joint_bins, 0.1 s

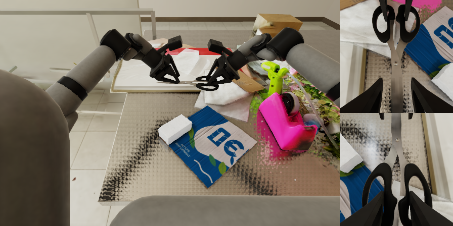R joints -39 41 -27 -102 9 31 -76, 569 -82 127, 2 67 -74, 100 -4 -1, 31. L joints -37 32 -24 -99 6 28 -80, 573 38 135, -3 -74 -67, -100 4 0, 36. Torso joints 708. Base. Camera 65 60 482, 69 0 -72, 1 -100 0

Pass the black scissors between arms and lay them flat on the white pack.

128 128 128 128 128 128 128 0 129 126 127 129 128 128 130 100 128 128 128 128
